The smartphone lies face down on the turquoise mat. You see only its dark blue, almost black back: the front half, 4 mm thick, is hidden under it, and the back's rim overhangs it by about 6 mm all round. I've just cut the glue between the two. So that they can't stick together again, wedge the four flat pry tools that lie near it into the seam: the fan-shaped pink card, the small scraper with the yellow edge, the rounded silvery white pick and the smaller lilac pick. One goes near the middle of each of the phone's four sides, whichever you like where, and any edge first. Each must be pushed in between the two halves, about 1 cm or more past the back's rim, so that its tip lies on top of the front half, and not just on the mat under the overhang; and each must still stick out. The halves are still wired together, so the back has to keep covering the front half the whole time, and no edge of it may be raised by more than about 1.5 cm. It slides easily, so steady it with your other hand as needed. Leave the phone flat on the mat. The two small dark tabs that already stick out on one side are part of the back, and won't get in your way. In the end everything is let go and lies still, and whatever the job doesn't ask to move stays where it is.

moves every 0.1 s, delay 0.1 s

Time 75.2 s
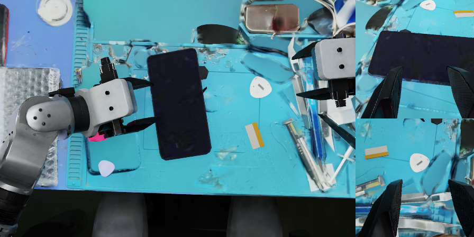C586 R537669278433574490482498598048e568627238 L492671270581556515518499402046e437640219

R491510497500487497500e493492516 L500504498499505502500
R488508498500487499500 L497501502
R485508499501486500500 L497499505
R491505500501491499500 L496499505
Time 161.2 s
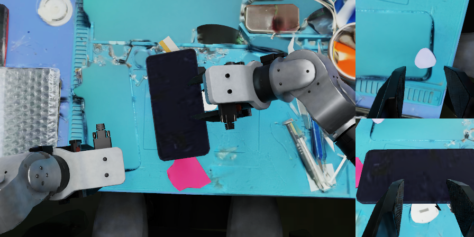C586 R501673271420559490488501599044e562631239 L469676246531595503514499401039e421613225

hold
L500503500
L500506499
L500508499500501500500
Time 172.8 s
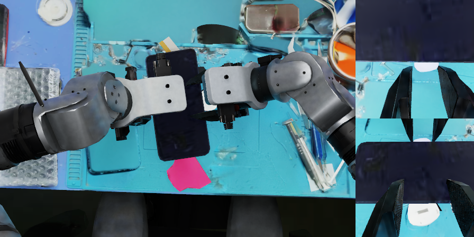C586 R500677271419558490487500599044e560633239 L487678269526597504514500401025e439623250

R502502499 L502501500
R502502499 L502500500
R502502499
R502502499
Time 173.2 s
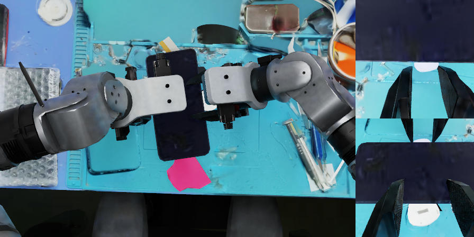C586 R500677271419558490487500599044e560633239 L487678269526596504515500401025e439623250

R502502499
R502502499
R502502499
R502502499 L501500500500500500514
R502502499 L501500500500500500508
R502502499
R502502499 L501500497
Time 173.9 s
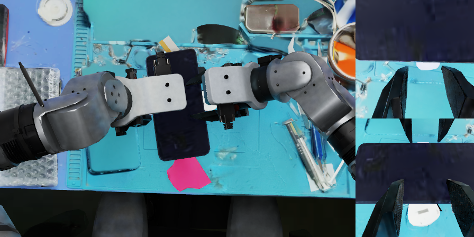C586 R500677271419558490487500599044e560633239 L487678270526596505515502401034e439623250

R502502499 L501500498
R502502499
R502502499
R502502499
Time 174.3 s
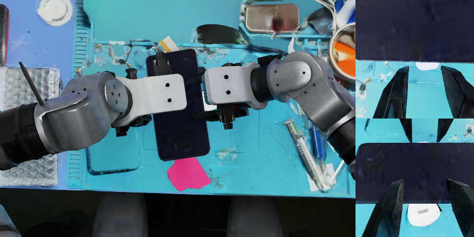C586 R500677271419558490487500599044e560633239 L487678270526597505515501401033e439623250

R502502499
R502502499 L496489498
R502502499 L492479498
R503492499 L477472496
R505482500 L457473497500498503500
R513477502 L457479496500498503500
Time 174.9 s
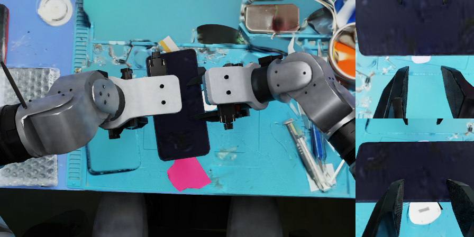C586 R502677271421560490488501599044e561632239 L484670268529596504513500401033e435619249

R515474505501499503500 L471485496
R515475507502499504500 L478490498
R512479507502499504500 L480494499500497502500
R509481506503499505500 L485498500500497502500
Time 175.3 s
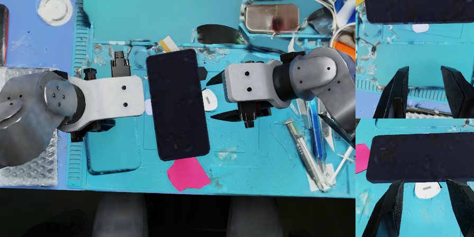C586 R509672271422561488488504599044e566629237 L475664267529596504511500401033e427611243

R507483506503500504500 L489501501500497503500
R507485506503500504500 L489502502500497503500
R504486506503499503500 L489502502500496504500
R503487506503499503500 L489502502500496504500
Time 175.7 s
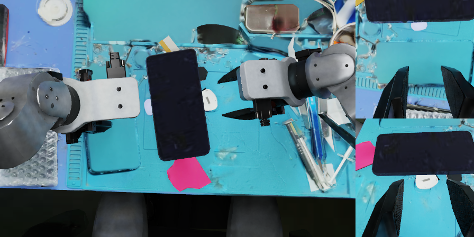C586 R512669271421560488488503599044e568627237 L475663267530595503510500401033e426610242

R504488506502500503500 L489503502500496504500
R504487507503500503500 L492502502500497502500
R504487507503500503500 L494501502
R503489507503500503500 L496501502
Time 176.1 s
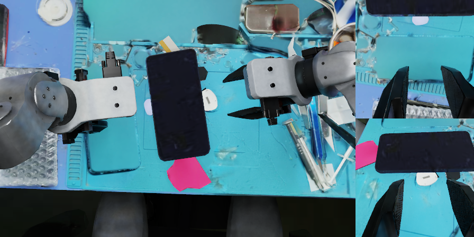C586 R514668271421560488488504599044e569626236 L473664267528596503513500401033e426609242

R501490506503500503500 L498500501
R499491506503500503500
R498491505503500503500
R498491505503500503500
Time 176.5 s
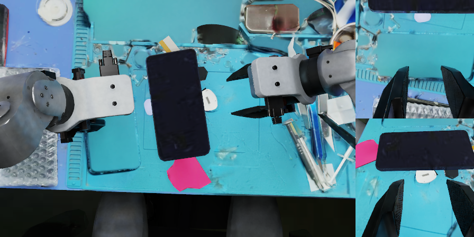C586 R515668271421560488488503599044e569626236 L472664267527596504514500401033e426609241

R498491505503500503500
R499493504
R499495502
R499497501
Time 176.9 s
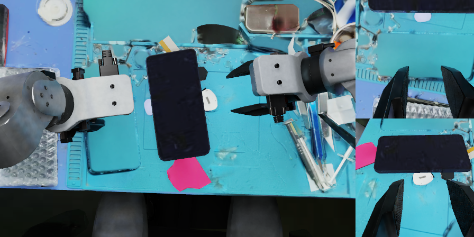C586 R515666272420559489488501599044e569626236 L472664267527596504514500401033e426609241

hold
hold
hold
hold
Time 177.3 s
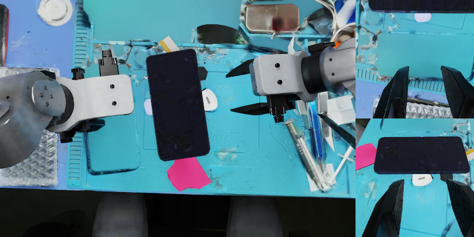C586 R515666272420558490488501599044e569625236 L472664267527596504514500401033e426609241

hold
hold
hold
hold
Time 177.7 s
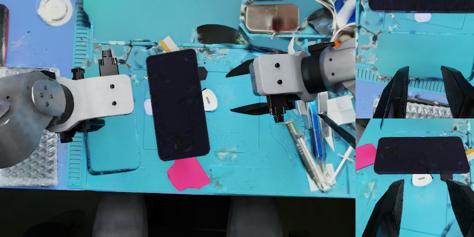C586 R515666272420558490488501599044e569625236 L472664267527596504514500401033e426609241

hold
hold
hold
hold
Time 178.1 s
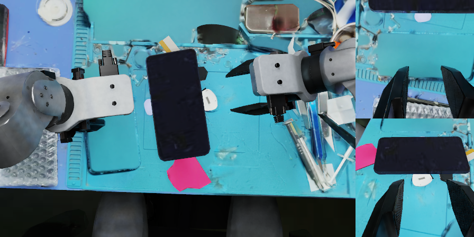C586 R515666272420558490488501599044e569625236 L472664267527596504514500401033e426609241

hold
hold
hold
hold
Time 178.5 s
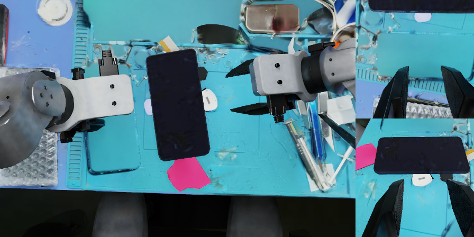C586 R515666272420558490488501599044e569625236 L472664267527596504514500401033e426609241

done
